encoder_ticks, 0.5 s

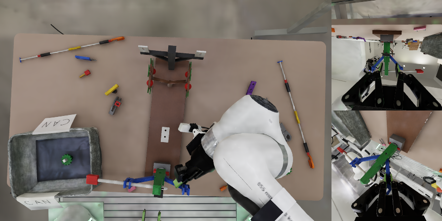R joints 33 -4 -3 -130 50 94 2, 255 -34 180, -66 52 -55, -7 -77 -64, 14. L joints -31 -65 -86 -165 22 138 67, 138 56 131, 98 -11 -18, 11 99 -2, 44. Camera 455 -8 852, 2 2 -100, -1 -100 -2
2422,1999,2016,567,2621,3117,2070,14,1692,1311,1067,176,2300,3615,2814,44

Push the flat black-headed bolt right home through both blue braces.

2422,1999,2016,567,2621,3117,2070,0,1754,1314,1010,209,2294,3630,2787,45
